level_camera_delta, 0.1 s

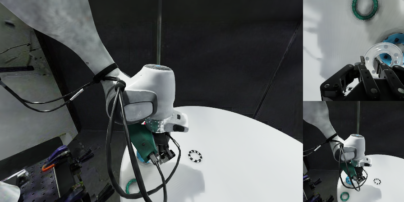R 27 401 277, 3 100 -1, -54 2 84, 24. Camera 473, -1 48 88, 100 1 0

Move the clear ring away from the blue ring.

R535514492501499504483
